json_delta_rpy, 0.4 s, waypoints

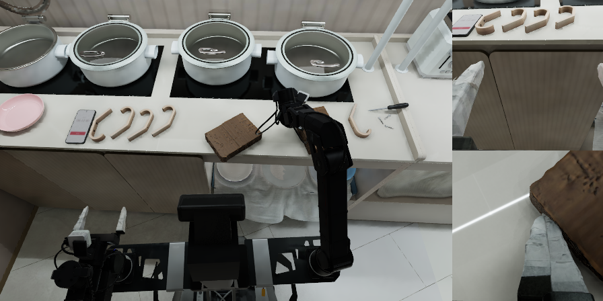R 505 -300 33, 54 -34 -77, -53 -85 0, 0. L 133 329 120, 100 -1 -4, -1 -100 -5, 99. Camera -94 -30 834, 50 0 -86, -3 -100 -2

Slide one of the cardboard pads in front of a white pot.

{"right": {"position": {"x": 10.2, "y": -14.2, "z": 12.6}, "rotation": {"roll": 0.3, "pitch": -0.5, "yaw": -0.7}}}
